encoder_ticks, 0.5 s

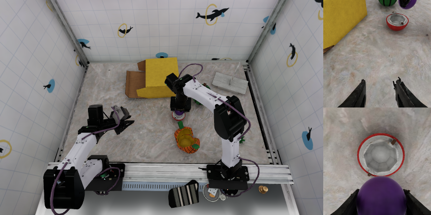R joints 39 113 94 -70 -1 41, 300 -74 104, 1 2 -100, -7 -100 -2, 47. L joints -1 54 23 -17 48 37, 233 181 131, 46 -73 -50, -84 -54 1, 32. Camera -165 -14 946, 50 4 -87, 2 -100 -3
2492,3333,3113,1256,2040,2514,47,2039,2664,2313,1860,2590,2474,32

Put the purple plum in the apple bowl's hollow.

2493,3348,3115,1245,2043,2521,44,2039,2664,2313,1860,2590,2474,32
